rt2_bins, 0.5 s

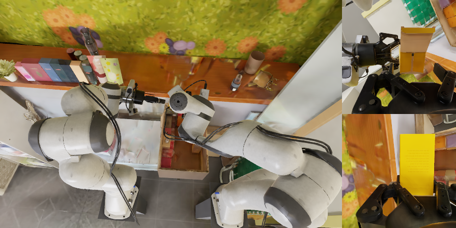R 409 -37 449, 51 -18 -84, -84 10 -53, 61. L 411 93 466, -2 -99 -16, 54 12 -83, 88. Camera -148 35 1288, 51 2 -86, 7 -100 2

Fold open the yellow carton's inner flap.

0 127 129 127 128 128 129 196 128 128 128 127 128 128 1
